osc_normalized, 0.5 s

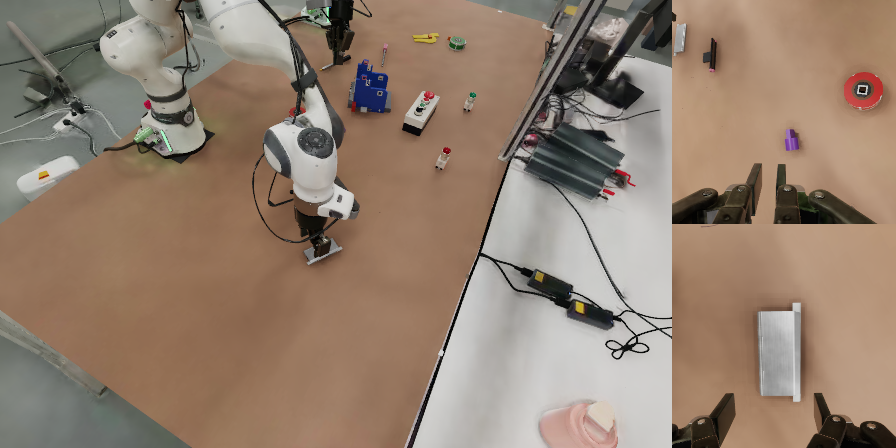R 598 -700 57, 0 0 -100, 86 -50 0, 69. L 373 -154 233, 23 -42 -88, -80 44 -42, 16. Camera 859 -1163 863, -24 55 -80, 88 47 6

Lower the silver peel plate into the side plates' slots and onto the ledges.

[0.003, 0.000, -0.124, -0.006, -0.010, 0.003, -0.58, 0.002, -0.003, -0.001, 0.000, 0.000, 0.000, 0.66]
